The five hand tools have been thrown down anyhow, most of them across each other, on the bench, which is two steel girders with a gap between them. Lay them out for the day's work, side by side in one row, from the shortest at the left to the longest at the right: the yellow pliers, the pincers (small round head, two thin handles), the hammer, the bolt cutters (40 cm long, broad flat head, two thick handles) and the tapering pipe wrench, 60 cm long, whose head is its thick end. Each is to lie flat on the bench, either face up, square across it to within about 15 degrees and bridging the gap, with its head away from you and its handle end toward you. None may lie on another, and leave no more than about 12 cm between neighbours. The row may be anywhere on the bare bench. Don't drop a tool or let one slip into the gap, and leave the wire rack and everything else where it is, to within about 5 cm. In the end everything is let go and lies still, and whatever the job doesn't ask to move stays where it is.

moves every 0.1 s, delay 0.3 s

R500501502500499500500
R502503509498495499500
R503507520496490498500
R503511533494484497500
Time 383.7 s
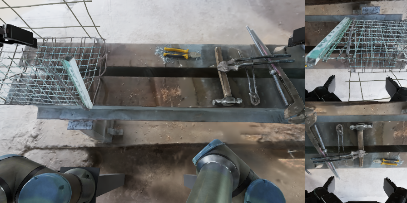C568 R593583324501588547400500503087 L412587327502589546400500503088

R501517544493479496500
R497525555492475495500
R490535564491472493500
R481546572491469493500
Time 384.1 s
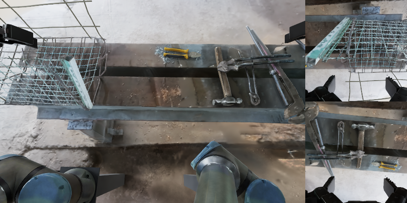C568 R594588337496592539402503482087 L412587327502589546400500503088

R471557576490466492500
R460567578490465493500
R448576575490464492500
R437584569491465492500
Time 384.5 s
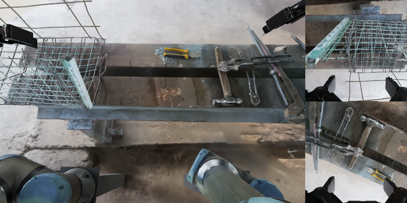C568 R586606363491596525417507444087 L412587327502589546400500503088

R430589560491465492500
R427590549492467493500
R428587538493470494500
R433580526494474494500
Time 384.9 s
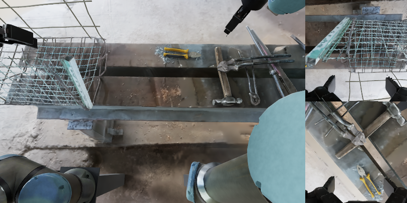C568 R563636387493599510450506413087 L412587327502589546400500503088

R442569517495478495500
R455553510496483496500
R472533505498490498500
R488514502499496499500
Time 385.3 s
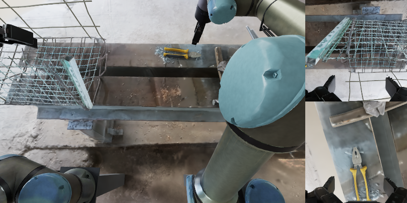C568 R542662396498600502478501402087 L412587327502589546400500503088

R497504500
hold
hold
hold
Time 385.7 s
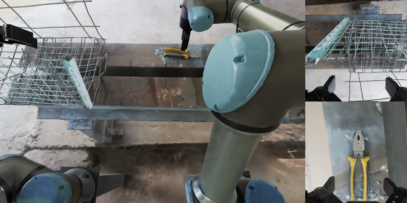C568 R535670397500600500487500401087 L412587327502589546400500503088

R499521501
R498557500
R498571498
R499547497
R500514498
hold
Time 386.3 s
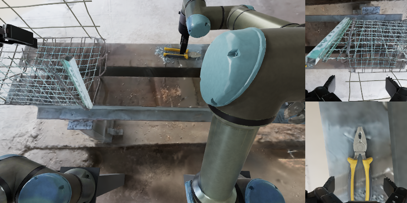C568 R535685397500600500487500401087 L412587327502589546400500503088

hold
hold
hold
R500500500500500500460
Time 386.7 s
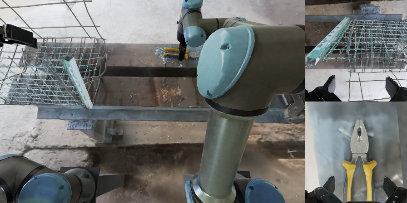C568 R535689397500600500487500401087 L412587327502589546400500503088

R500499500500500500460
R500499500500500500460
R500499500500500500460
R500500500500500500460
R500500501500500500460
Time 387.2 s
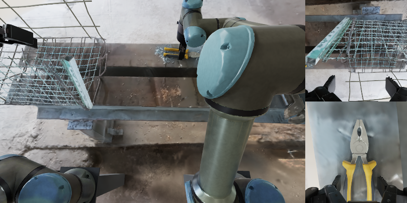C568 R535689397500600500487500401051 L412587327502589546400500503088

R500494501500500500460
R500488501
R500483500
R500485501
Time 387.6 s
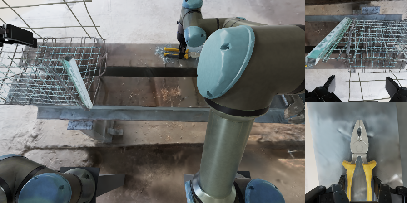C568 R535688397500600499487499401051 L412587327502589546400500503088

R500485501
R500485501
R500482501
R500485501
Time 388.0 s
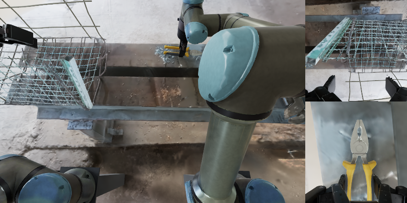C568 R535684397500600499487499401051 L412587327502589546400500503088

R500491501501491500490
R500497501501481500490
R500499501500464500490
R499499501500455500490
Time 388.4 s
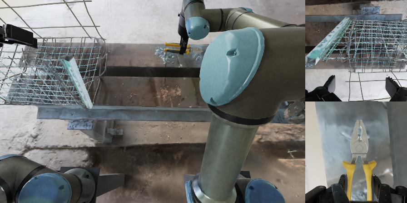C568 R535679397500600500493500400051 L412587327502589546400500503088

R499499501500448500490
R500501500500448500490
R500501499500458500490
R500501500500468500490
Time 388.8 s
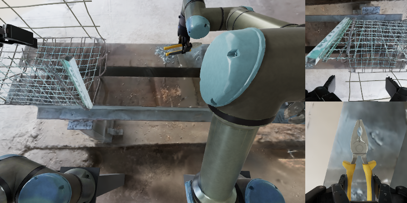C568 R535678397500600500547500412051 L412587327502589546400500503088

R500501500500484500490
R500500501500493500490
hold
hold
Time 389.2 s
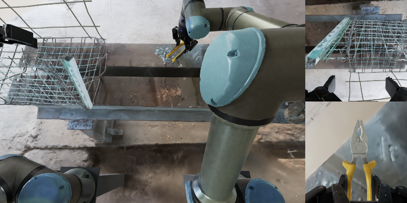C568 R535678397500600500576500435051 L412587327502589546400500503088

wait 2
R481499494500494500490
R436494477500479501490
R383488452499461501490
R409489460499469501490
R404488448500467500490
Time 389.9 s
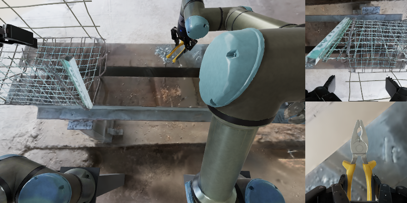C568 R521677392500600500585500447051 L412587327502589546400500503088

R408488442500466501490
R404488436500465501490
R458494468500483501490
R490497491501496500490
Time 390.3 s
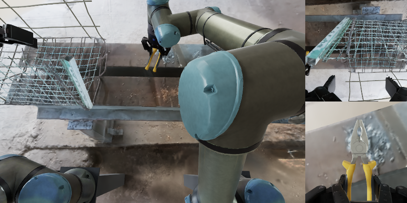C568 R488674374499600499599500484051 L412587327502589546400500503088

hold
hold
hold
hold
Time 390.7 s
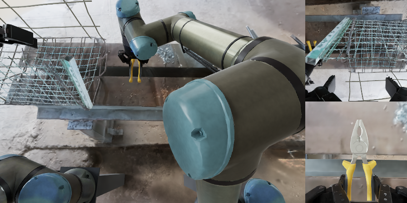C568 R478673366499600499600501499051 L412587327502589546400500503088

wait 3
R499516501
R499547501
R500561499
R501542498
R501514499
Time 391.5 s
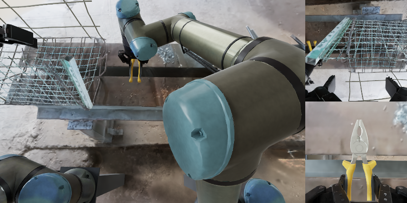C568 R477678367499600500600501499051 L412587327502589546400500503088

R500502500
hold
hold
R500502500499500500526
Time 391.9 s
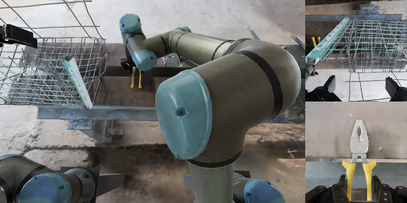C568 R477688366499600499600501499051 L412587327502589546400500503088

R500502500499500500526
R500495500500500500526
R501489500500500500519
R501483500500500500506
R500482500
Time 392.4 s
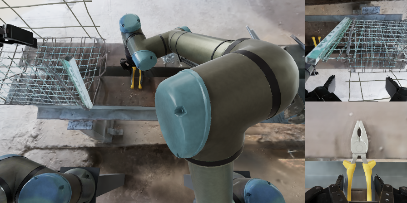C568 R477688366499600499600501499072 L412587327502589546400500503088

R500482501
R500482501
R500482501
R500482500
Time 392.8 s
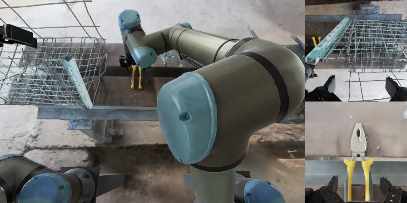C568 R477682366499600499600501499078 L412587327502589546400500503088

R500488500
R500494500
hold
hold
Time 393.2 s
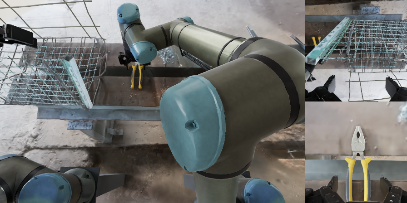C568 R477677366499600499600501499078 L412587327502589546400500503088

R507498505500502500500
R526497516500508500500
R555494531500516500500
R585492542500525500500
R611490546500531500500
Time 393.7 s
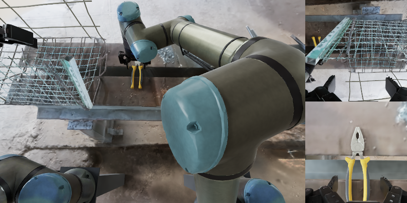C568 R480676368499600499600501496078 L412587327502589546400500503088

R632489545500537499500
R648488537500540499500
R598492520500526499500
R602492511500527500500
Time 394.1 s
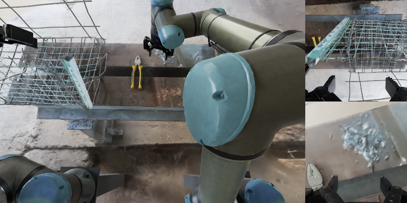C568 R517673385499600499592501461078 L412587327502589546400500503088

R617491504500531500500
R604492503500528500500
R596493493500526500500
R602493485499528500500
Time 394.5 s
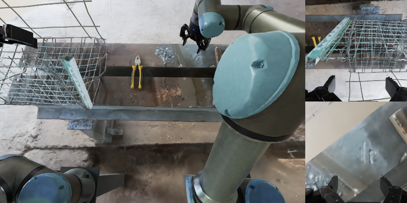C568 R560669392499600500569500427078 L412587327502589546400500503088

R630490476499536499500
R605492473500530499500
R579494475500523499500
R549497482500514500500
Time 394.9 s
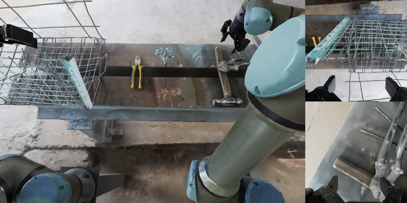C568 R604665386500600500534500406078 L412587327502589546400500503088

R521499492500506500500
R505499498
hold
hold
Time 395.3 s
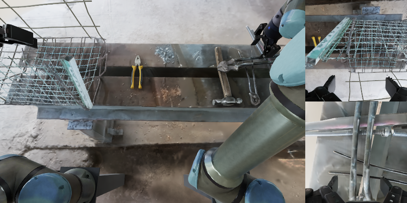C568 R621664381500600500517500402078 L412587327502589546400500503088

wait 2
R500520499
R500556499
R499571497499501501500
R499547497
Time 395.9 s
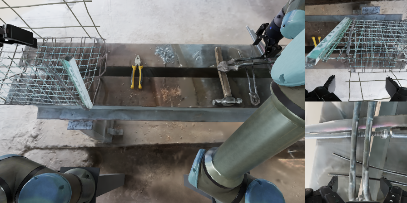C568 R621665381500600500517500401078 L412587327502589546400500503088

R500515498
hold
hold
hold
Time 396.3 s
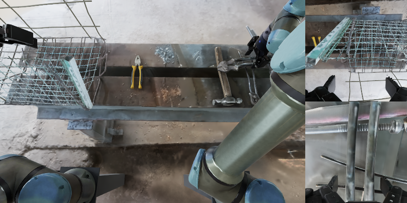C568 R621682380500600500516500401078 L412587327502589546400500503088

R500501500500500500460
R500501500500500500460
R500501500500500500460
R500501500500500500460
R500501500500500500460
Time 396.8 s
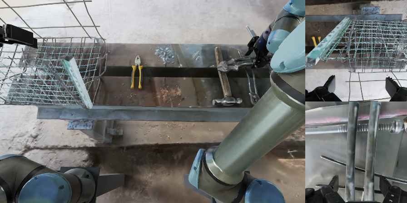C568 R621682380500600500516500401058 L412587327502589546400500503088

R500501500500500500460
R500501499500500500460
R500501499
R500501499
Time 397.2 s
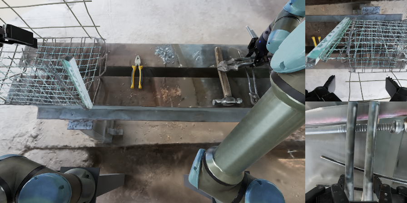C568 R621682380500600500516500401053 L412587327502589546400500503088

R499501499
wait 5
R500494499
R500489499
R500483500
R501482503
R501482502
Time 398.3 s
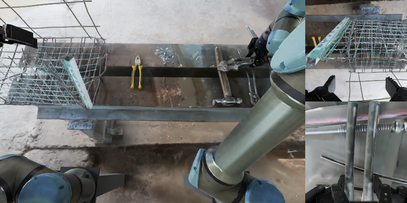C568 R620681379499600499516499401053 L412587327502589546400500503088

R501482502
R501479502
R501482502
R501488502501508499490
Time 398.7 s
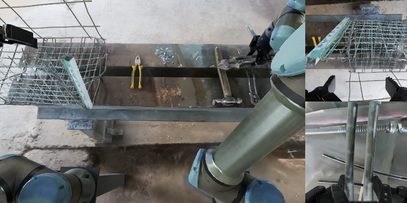C568 R620677379499600499516499401053 L412587327502589546400500503088

R501493502501516499490
R501495502501530499490
R500496502500538499490
R500497502500544499490
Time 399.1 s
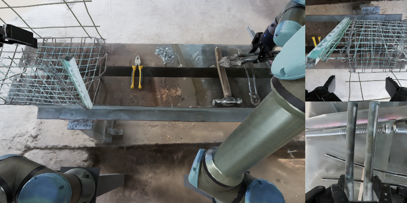C568 R621673380500600499503499400053 L412587327502589546400500503088

R500496502500544499490
R500497501501544500490
R500497502501544500490
R500497502501544499490
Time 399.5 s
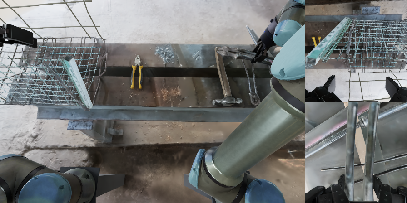C568 R621673380500600499451499413053 L412587327502589546400500503088

R501496502500544499490
R501497502500544499490
R500497502500543500490
R500498502500535499490
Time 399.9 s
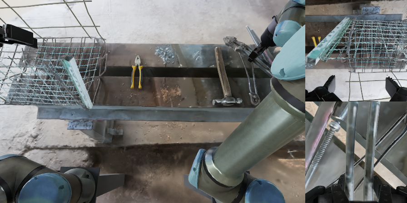C568 R621673380500600499412499453053 L412587327502589546400500503088

R500497502500528499490
R500497502501514499490
R500497501501506500490
R500498501
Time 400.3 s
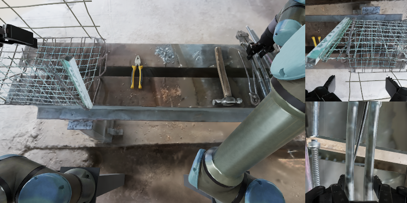C568 R621673380500600498400500494053 L412587327502589546400500503088

R501497501
R501496502
R501496502
R501497502
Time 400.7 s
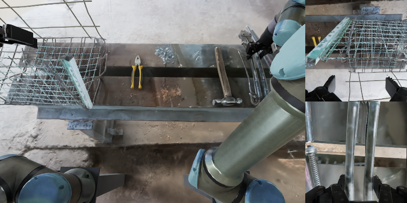C568 R620673380499600499400499496053 L412587327502589546400500503088

R500498501
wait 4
R486500501
R451499503500501500490
R405499501501502500490
R372499494501503501490
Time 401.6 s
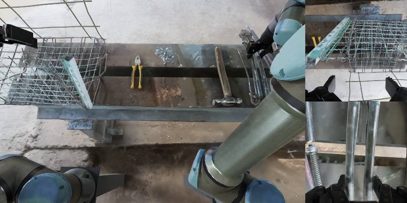C568 R620672380500600499400500496053 L412587327502589546400500503088

R366499484501503501490
R384499477500503501490
R422500479
R464500488
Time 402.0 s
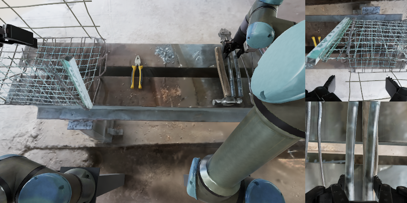C568 R580671379499600501400499499053 L412587327502589546400500503088

R492501497
hold
hold
hold
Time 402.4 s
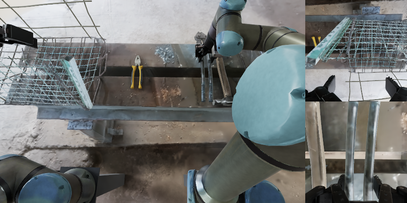C568 R560671374499600501400499501053 L412587327502589546400500503088

R500518500
R500549500
R500561498
R500541497
R500513499
hold
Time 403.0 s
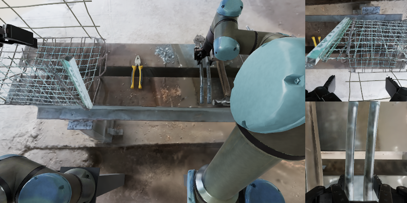C568 R560684374499600501400499501053 L412587327502589546400500503088

hold
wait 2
R500501499500500500518
R500501500500500500518
R500495500500500500518
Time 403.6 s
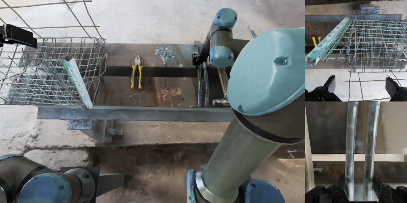C568 R560687374499600501400499501053 L412587327502589546400500503088

R500489499500500500511
R500484499
R500483500
R500483500
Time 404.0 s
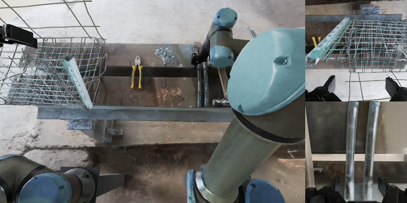C568 R560686374499600501400499501071 L412587327502589546400500503088

R500483500
R500483499500500500493
R500483499500500500493
R500489499500500500494
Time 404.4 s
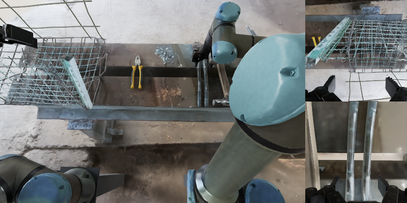C568 R560679374499600501400499501070 L412587327502589546400500503088

R500495500
hold
hold
hold
